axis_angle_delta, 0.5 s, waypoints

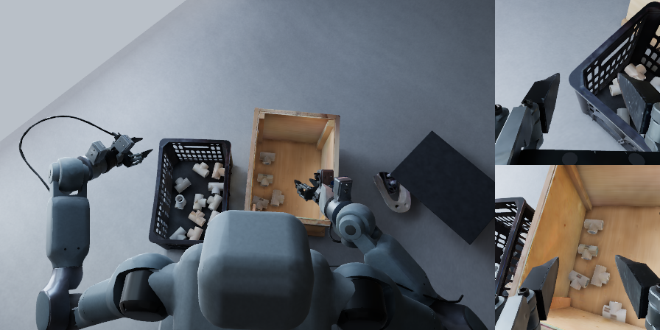R 349 -147 374, 57 34 -75, 20 -94 -28, 52. L 456 375 351, 58 -48 -66, -69 -72 -8, 51. Camera -13 6 1585, 32 2 -95, 5 -100 -1

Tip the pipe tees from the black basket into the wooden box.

right position: 3.0 17.9 -6.0; rotation: -0.11 0.99 -0.13 20.1; gripper: 5.1
left position: 4.5 -8.6 -5.5; rotation: 0.23 0.17 -0.96 28.5; gripper: 5.0
